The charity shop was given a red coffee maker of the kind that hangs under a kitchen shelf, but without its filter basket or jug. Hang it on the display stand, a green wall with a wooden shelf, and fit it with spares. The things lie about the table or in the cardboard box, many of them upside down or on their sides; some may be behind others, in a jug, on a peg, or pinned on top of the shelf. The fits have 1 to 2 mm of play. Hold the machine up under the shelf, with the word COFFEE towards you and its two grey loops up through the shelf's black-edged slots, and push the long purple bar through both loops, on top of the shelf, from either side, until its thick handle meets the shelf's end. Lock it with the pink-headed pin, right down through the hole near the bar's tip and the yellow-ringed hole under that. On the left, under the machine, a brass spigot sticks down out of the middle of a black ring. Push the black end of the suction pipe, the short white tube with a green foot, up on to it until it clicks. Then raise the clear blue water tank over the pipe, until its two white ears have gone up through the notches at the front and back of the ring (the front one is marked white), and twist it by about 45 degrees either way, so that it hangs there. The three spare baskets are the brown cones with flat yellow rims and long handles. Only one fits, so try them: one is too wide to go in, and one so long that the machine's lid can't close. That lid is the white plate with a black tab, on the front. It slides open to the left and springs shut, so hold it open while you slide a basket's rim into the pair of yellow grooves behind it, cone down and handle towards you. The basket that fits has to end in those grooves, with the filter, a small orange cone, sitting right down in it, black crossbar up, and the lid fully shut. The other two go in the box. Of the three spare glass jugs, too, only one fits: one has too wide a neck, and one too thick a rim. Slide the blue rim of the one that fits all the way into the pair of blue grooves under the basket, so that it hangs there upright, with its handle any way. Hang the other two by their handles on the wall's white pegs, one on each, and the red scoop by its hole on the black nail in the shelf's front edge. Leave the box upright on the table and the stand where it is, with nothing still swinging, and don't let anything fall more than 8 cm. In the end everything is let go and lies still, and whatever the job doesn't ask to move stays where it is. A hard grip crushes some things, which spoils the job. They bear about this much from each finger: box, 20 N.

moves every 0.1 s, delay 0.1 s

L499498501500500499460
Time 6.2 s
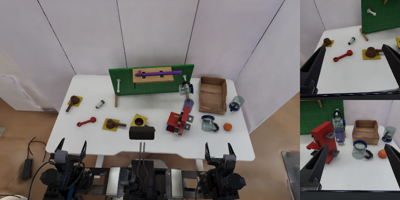C555 R578694323503502600600500497097 L415693327507502600599511492097

L499496501500501498460
L501489508494502499461
L502483515487502499480
L503481529481501500492
L504482539479501501500
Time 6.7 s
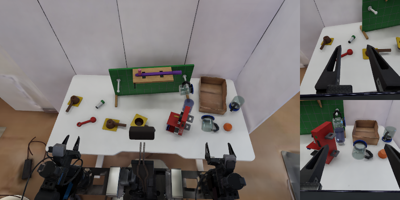C555 R578694323503502600600500497097 L414688331507513599599510492044

L507491551477502501500
L502497558478500500500
L494507558480495501500
L504512553482500501500
L522507544491504500500
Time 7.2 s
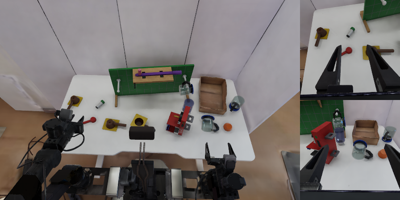C555 R578694323503502600600500497097 L416686356507546589599508489044

L536499538499505498500
L554492536504509496500
L562488539506510496500
L565490540506510496500
L565491540506510496500
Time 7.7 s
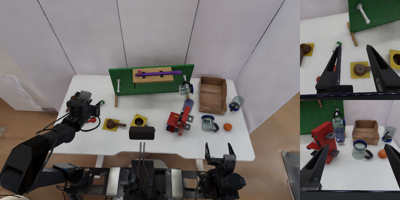C555 R578694323503502600600500497097 L436683376516544588598504480044

L564490540506510496500
L564489540506509496500
L562489539506508496500
L561490538506508496500
L550492531505507497500
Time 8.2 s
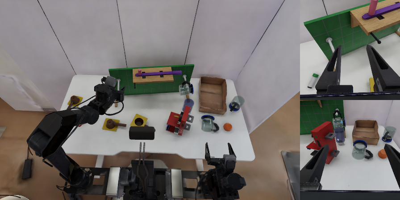C555 R578694323503502600600500497097 L466677396532532589594501466044

L541493524504506498500
L526495514503504498500
L517496507502503499500
L508497502
L505497499
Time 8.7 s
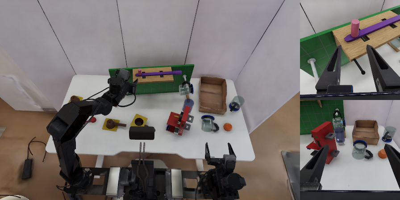C555 R578694323503502600600500497097 L480675406538526589592500460044

L503499498
L503500498
L503500498
L503500498
L502500499
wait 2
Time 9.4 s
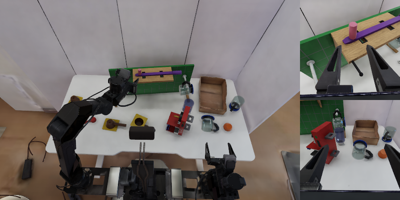C555 R578694323503502600600500497097 L480674406539526588591500460044

hold
L502501503500498500500
L504502506499497500500
L509504513499494500500
L512505520499491499500
L512507521499494498500
L508507520499497499500
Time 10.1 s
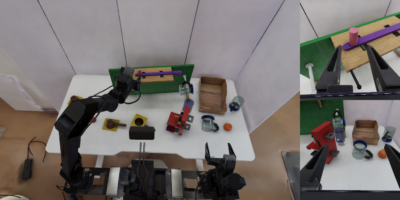C555 R578694323503502600600500497097 L484675411532526591594501467044

L504506519
L503504519
L501504515
L499503511
L498501506500500499460
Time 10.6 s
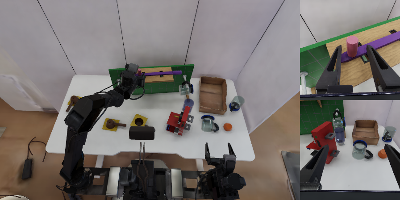C555 R578694323503502600600500497097 L487678419530527592595501469044

L497500503500499499460
L497500502500499499472
L498500501500499499483
L498500501500499499483
L498500501500499499483
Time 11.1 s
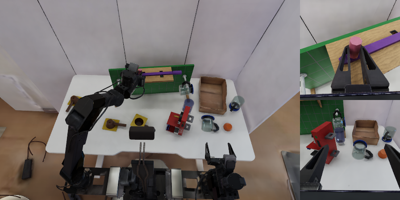C555 R578694323503502600600500497097 L488678419531527591595501468018

L498495501
L498490501
L499482501
L499476501
L499478500
L498482499
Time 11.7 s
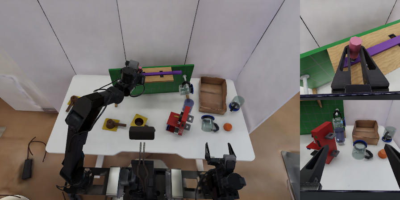C555 R578694323503502600600500497097 L488674420530528591595501468018

L499491499
L499496500
L499497500
L499497500
L499497500
L499498500
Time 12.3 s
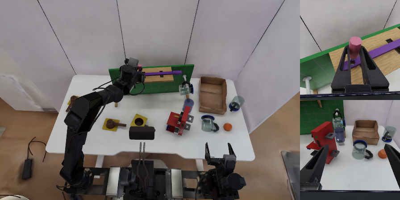C555 R578694323503502600600500497097 L488671420530527591595501468018

L499498500
hold
hold
hold
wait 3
R500498502498500500460 L498499499500501503490
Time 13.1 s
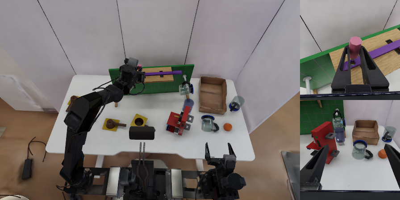C555 R578694323503502600600500497097 L487670420530527591595500469018

R500496504497500501460 L497498497500502506490
R500489513490500501469 L493494491500505518490
R500481520485500500488 L489491486499508529490
R500480535480500500500 L484492481498512535490
R501482545478500501500 L481496478498514539490
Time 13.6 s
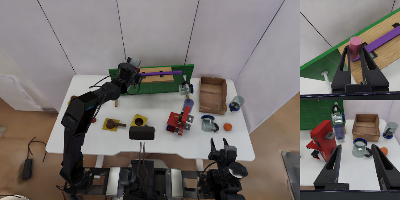C555 R578689329503517599600500497053 L483670416527538588587529461018

R501493556477500501500 L478509478495516540490
R505500562478502500500 L478519479493518540490
R497511555479500501500 L476530481491519538490
R495513545482502501500 L477536480489521537490
R478514533477505503500 L477543480486523536490
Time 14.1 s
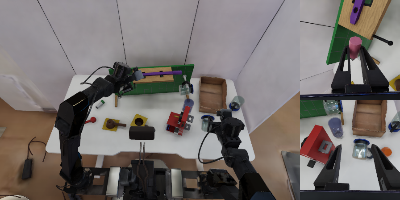C555 R579688354504551586600501495052 L472678405517563576532569435018

R464509527472509505500 L477547480485525535490
R453506527470508504500 L478552483484526532490
R452506527470508503500 L479559484481527531490
R456507525472508503500 L479566488479529529490
R461507523474508503500 L481571490478529526490
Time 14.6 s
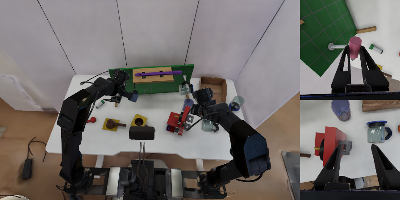C555 R563693366511586550596503474052 L461700396503586552458548423018

R470505518481506503500 L481573492479527522490
R478504516487504502500 L483573492480526519490
R487503509492503501500 L485561493483520513490
R492500507496502501500 L488550493486515509490
R496500502 L493531495491510506490
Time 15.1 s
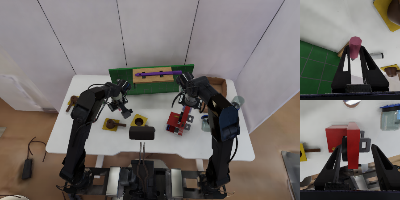C555 R552695372511596524593498464052 L452731393489596524418505442018

R498499502 L497518497495506503490
L499508498497503501490
L499504499
L500503499
L501503499
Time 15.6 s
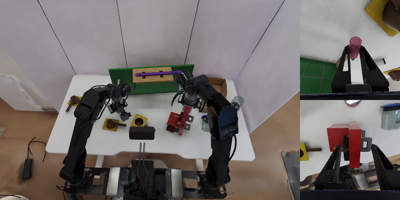C555 R551694373511597523593498464052 L451737392486597519415499447018

L501503499
L501503499
L501502499
hold
hold
hold
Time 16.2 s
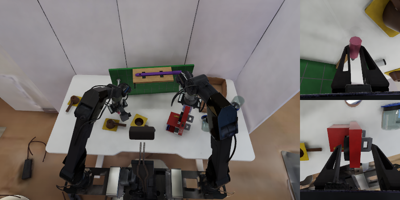C555 R551695373511597523593498464052 L451738392487597519415498448018

L500504500
L500507500
L500512499501501500490
L500516498
L499516498
L499514499
L499510499
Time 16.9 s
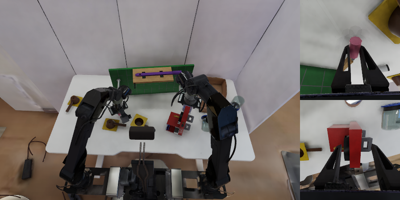C555 R551695373511597523593498464052 L451743392487597520414499449018

L499507499
L500503499
hold
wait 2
L500501500500500500514
L500500500500500499514
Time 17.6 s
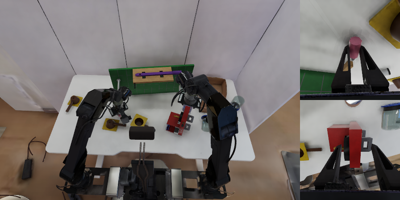C555 R551695373511597523593498464052 L451745392487597519414499449019

L500500500500500500511
hold
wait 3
L501496500501501500500
L502492499
L504485497
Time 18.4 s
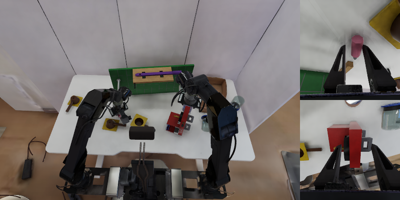C555 R551695373511597523593498464052 L451745392487597519414499449030

L504479496
L505474497
L505472497
L504478498
L503486500
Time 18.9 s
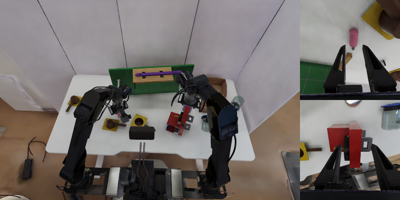C555 R551695373511597523593498464052 L452736389487597519413498451030

L501494500
L501497500
hold
hold
hold
hold
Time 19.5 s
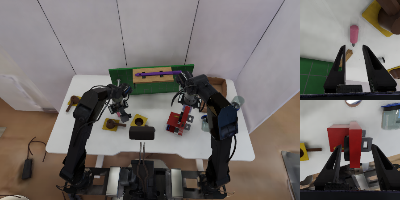C555 R551695373511597523593498464052 L453734389487597519413498451030

hold
hold
hold
hold
R501503500
R501506501
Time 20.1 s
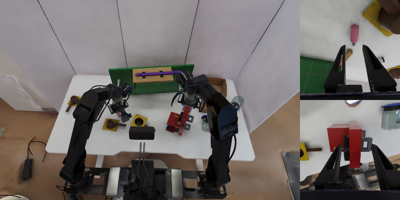C555 R551695373511597523593499464052 L453734389487597519413499450030

R502515502501500501500
R503523502
R504525500
R504522501
R504520502
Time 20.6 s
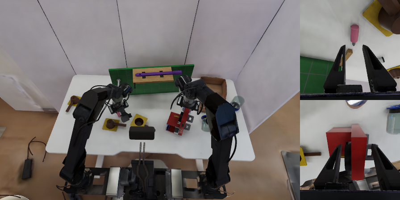C555 R551704375510597524593500464052 L453734389487597519413499450030

R504519503
R504514502
R503510501
R502506500499500500460
R502504499499500500460
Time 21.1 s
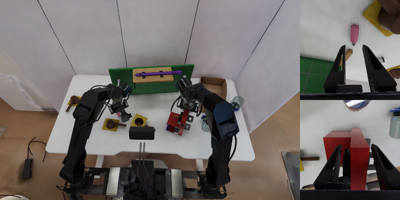C555 R552709376509596525593500464045 L453734389487597519413499450030

R502502499499500500462
R501502499499500500474
R501502499500500500474
R501502499500501500474
R501496499
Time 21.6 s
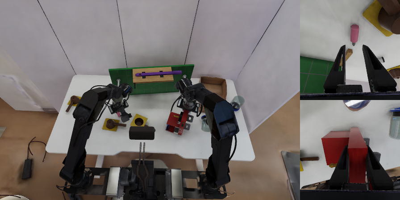C555 R552710376509596525593500464026 L453734389487597519413499450030

R501491499
R501484499
R500476502
R499476504
R499480505503500501490
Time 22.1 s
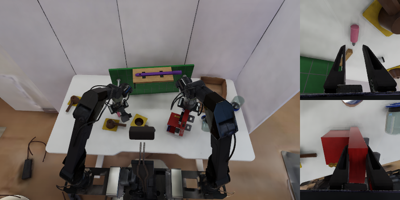C555 R553706375511597521593497464026 L453734389487597519413499450030

R499488503
R500493503
R500495502
R500495502
R500495502
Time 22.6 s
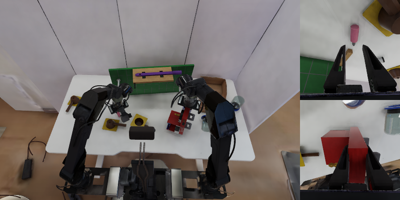C555 R552704375511597521593498464026 L453734389487597519413499450030

R500495502
R500495501
R500496501
R500497501
hold
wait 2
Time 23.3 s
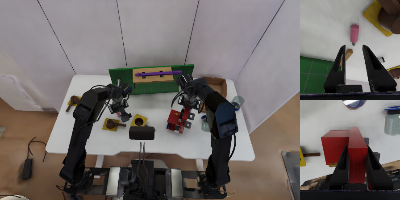C555 R552703376510597522593499464026 L453734389487597519413499450030

R499500499500502502490 L500495500503499499494
R498501498499503503490 L500490500506498499494
R494503494495509509490 L506473493516497496500
R490506490491515514490 L512461487524496493500
R488508489488518517490 L533474471519500487500
R487510488487520519490 L550497462511505483500
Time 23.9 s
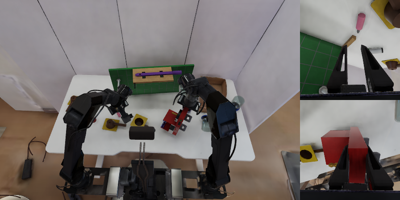C555 R549703373497599515585510449026 L457722387493590543418519447025

R490508491489517516490 L559501464508502478500
R493507492492513513490 L562490472509497473500
R495505494495508508490 L562468481515497470500
R497503496497504505490 L561457484519498468500
R498502497497502503490 L558467474519506473500
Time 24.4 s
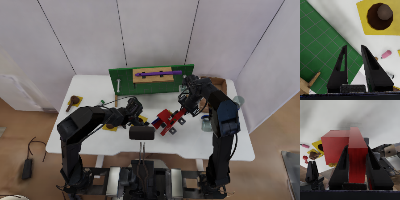C555 R545706369477597505568519429026 L487714375529572563440565453025

R499501498 L556481464518514480500
R499501498 L543497460514515488500
R498501499 L532507462511514494500
R498501499 L517510474507510499500
L508508484504506501500
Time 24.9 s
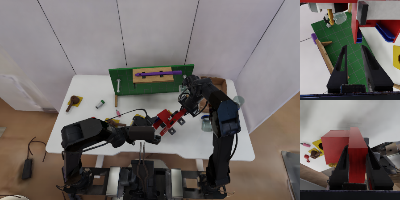C555 R544706369476597504566519428026 L509704359560541569459590483025

L502504495502502501500
L501503498
L500504499
L500504499
L500504500
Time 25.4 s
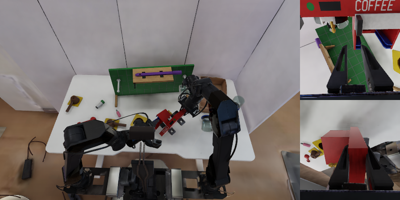C555 R544706369475597503566519428026 L511705357562539568459590486025

L500503500
L500502500
hold
hold
hold
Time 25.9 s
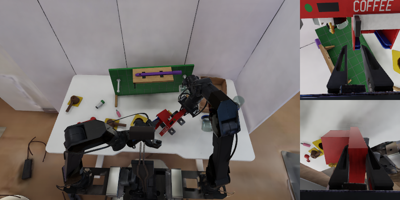C555 R544706369475597503566519428026 L511706357562539568458590487025

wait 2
L502502504
L505503508
L511508515499499499500
L516511521
L515512520
L513509518
